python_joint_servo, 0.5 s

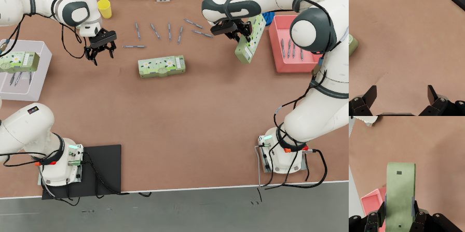R joints 17 25 14 -102 -27 87 -112, 470 -380 200, -30 -59 -75, 37 65 -66, 48. L joints 37 32 -64 -121 21 114 102, 430 316 136, -37 -1 -93, -57 79 22, 89. Camera -247 -3 1105, 35 -2 -94, -5 -100 0
right.servo_j([0.291, 0.431, 0.241, -1.773, -0.465, 1.520, -1.949])
right.gripper.move(0.048)
left.servo_j([0.653, 0.561, -1.115, -2.107, 0.362, 1.992, 1.785])
left.gripper.move(0.089)

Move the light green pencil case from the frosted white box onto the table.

right.servo_j([0.326, 0.397, 0.284, -1.877, -0.576, 1.625, -2.041])
right.gripper.move(0.008)
left.servo_j([0.764, 0.493, -1.089, -2.088, 0.324, 1.861, 1.795])
